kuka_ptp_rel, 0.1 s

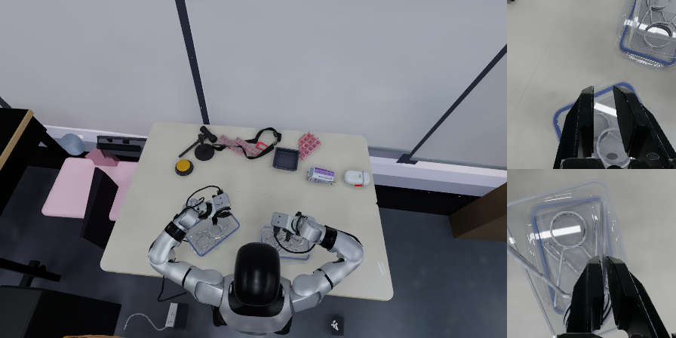R joints -77 -68 50 -34 58 77 33, 248 -93 124, 17 34 -92, 98 -18 12, 6. L joints -53 76 -32 -13 -48 44 -54, 294 122 145, 23 -66 -71, -94 -33 0, 17. Camera -98 10 1175, 49 3 -87, 6 -100 1

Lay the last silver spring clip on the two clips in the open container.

R: PTP_REL {A1 0.70, A2 0.26, A3 0.65, A4 -0.22, A5 -0.65, A6 -0.65, A7 -0.35}
R: GRIP(0.0)
L: GRIP(17.9)
